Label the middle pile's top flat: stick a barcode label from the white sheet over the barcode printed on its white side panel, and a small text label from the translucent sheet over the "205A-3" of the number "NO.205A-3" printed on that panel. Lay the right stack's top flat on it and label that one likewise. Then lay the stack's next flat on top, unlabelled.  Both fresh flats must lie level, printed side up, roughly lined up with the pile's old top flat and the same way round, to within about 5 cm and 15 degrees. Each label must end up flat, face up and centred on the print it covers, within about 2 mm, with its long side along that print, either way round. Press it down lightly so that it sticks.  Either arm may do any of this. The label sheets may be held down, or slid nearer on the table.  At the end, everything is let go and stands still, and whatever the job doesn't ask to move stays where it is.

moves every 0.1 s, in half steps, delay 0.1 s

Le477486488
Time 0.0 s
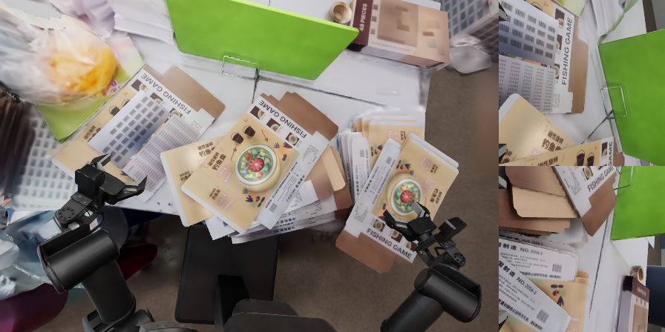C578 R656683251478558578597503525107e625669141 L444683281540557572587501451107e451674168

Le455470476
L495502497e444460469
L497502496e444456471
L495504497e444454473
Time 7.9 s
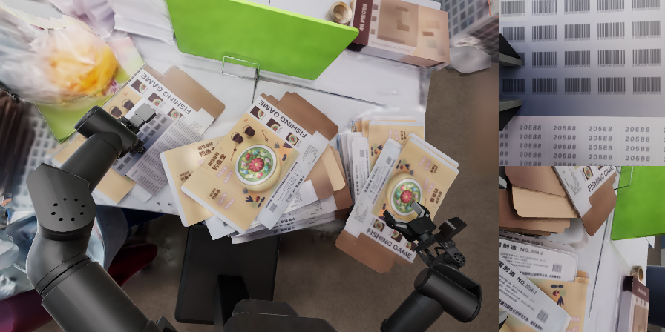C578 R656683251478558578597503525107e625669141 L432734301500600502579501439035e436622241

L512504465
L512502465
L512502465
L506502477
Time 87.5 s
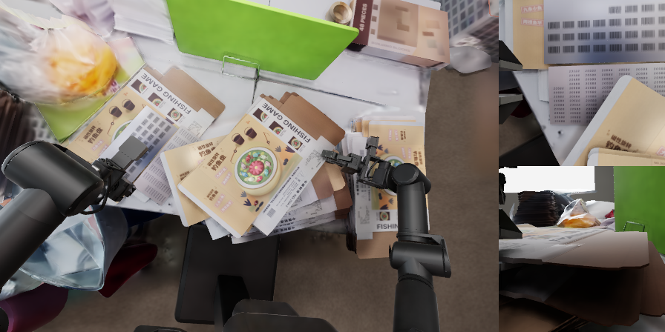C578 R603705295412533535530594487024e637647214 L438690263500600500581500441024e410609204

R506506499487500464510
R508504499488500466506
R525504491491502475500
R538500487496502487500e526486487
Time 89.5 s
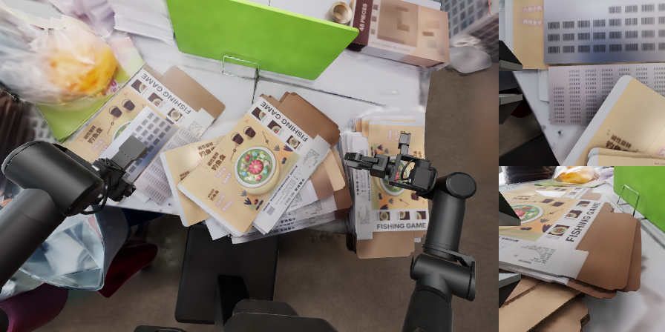C578 R618692289427561530557579477049e648642206 L438690263500600500581500441024e410609204

hold
hold
hold
hold
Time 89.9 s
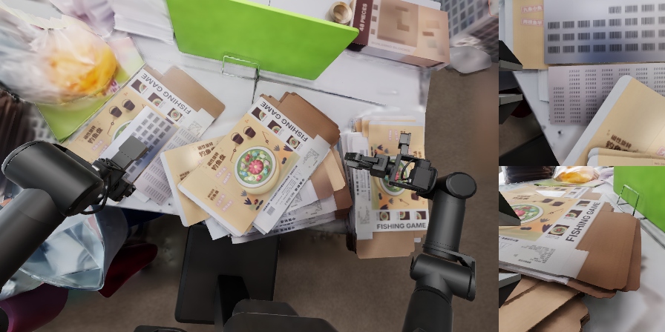C578 R618692289427562530557579477049e648642206 L438690263500600500581500441024e410609204

hold
hold
hold
hold
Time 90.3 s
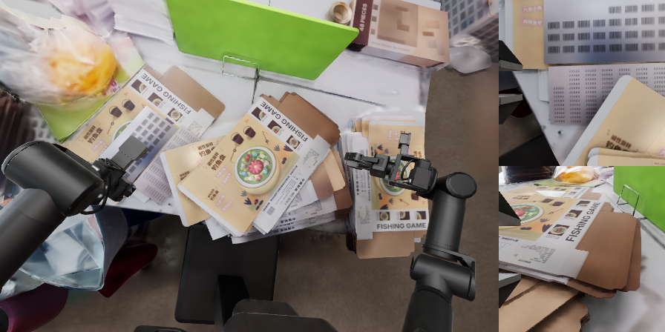C578 R618692289427562530557579477049e648642206 L438690263500600500581500441024e410609204

done
